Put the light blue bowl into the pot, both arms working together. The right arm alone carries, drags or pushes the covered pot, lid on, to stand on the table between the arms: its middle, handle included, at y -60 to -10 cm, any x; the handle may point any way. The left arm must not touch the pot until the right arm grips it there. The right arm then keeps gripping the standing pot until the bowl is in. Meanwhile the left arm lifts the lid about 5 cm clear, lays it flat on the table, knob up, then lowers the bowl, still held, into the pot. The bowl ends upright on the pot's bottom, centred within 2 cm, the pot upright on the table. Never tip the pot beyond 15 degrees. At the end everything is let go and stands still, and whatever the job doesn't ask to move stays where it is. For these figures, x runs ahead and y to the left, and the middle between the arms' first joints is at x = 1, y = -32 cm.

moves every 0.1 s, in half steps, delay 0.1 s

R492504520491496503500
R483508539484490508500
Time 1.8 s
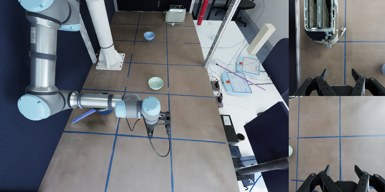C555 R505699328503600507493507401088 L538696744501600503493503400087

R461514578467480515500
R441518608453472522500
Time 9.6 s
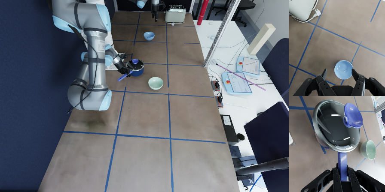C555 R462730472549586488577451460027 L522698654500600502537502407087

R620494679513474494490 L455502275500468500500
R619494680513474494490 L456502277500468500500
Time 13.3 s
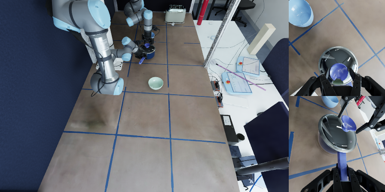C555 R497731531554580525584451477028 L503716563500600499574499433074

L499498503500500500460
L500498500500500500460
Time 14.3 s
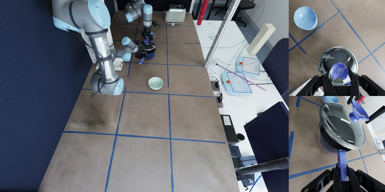C555 R497732531554580525584451477027 L502704564500600499574499433060

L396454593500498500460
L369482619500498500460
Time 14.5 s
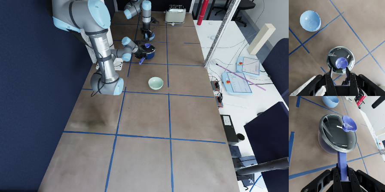C555 R497732531554580525584451477028 L498698568500600499574499433048

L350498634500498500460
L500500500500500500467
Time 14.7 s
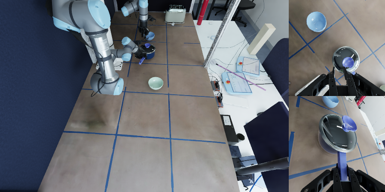C555 R497732531554580525584451477028 L491697574500600499574499433027

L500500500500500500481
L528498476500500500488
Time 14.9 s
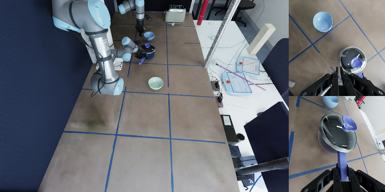C555 R497732531554580525584451477028 L486698579500600499574499433009

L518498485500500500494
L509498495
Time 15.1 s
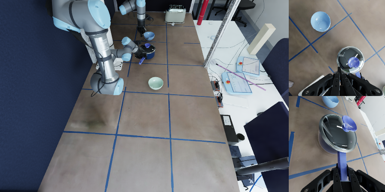C555 R497732531554580525584451477028 L488697577500600499574499433001

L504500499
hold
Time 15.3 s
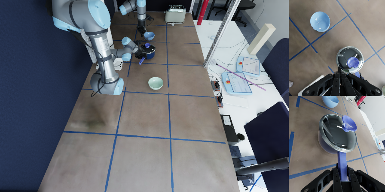C555 R497732531554580525584451477028 L488697577500600499574499433000

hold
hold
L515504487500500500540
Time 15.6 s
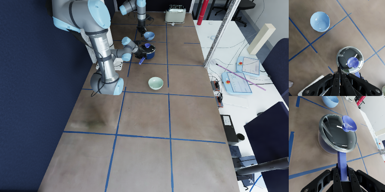C555 R497732531554580525584451477028 L488697577500600499574499433000

L529510473500500500540
L548516459500500500540
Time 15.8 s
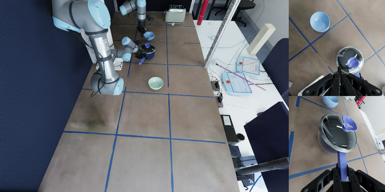C555 R497732531554580525584451477028 L489698576500600499574499433000

L560520446503500501540
L567528440503500501540
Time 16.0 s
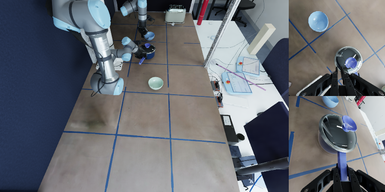C555 R497732531554580525584451477028 L491699574500600499574499433021

L570534437503500501540
L562552446500500500540
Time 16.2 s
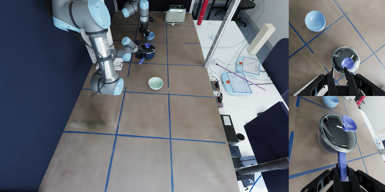C555 R497732531554580525584451477028 L495700570500600500574500433041

L552566453500500500540
L535580467500500500535
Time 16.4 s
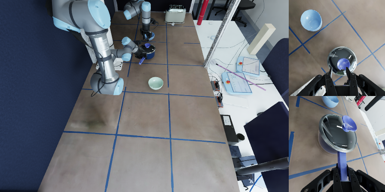C555 R497732531554580525584451477028 L499703567500600500574500433060

L523590480500500500521
L511584488500500500508
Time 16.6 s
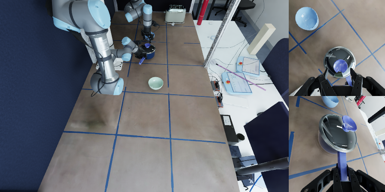C555 R497732531554580525584451477028 L502707565500600500574500433080

L504576494500500500507
L500552500500500500487
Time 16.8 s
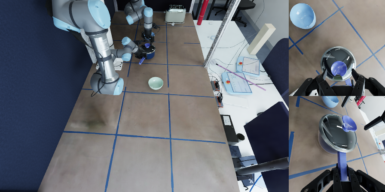C555 R497732531554580525584451477028 L503712564500600500574500433087

L498532501500500500486
L498514501500500500460
